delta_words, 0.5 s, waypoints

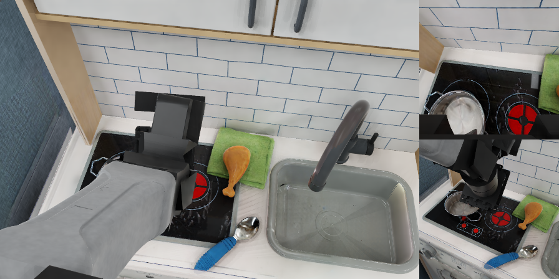R -79 568 297, -16 77 62, 98 17 4, 35. Camera 679, 0 83 56, 100 0 0

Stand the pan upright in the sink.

R left 6 up 13 away 9 tipaway 1 ccw 2 close 1
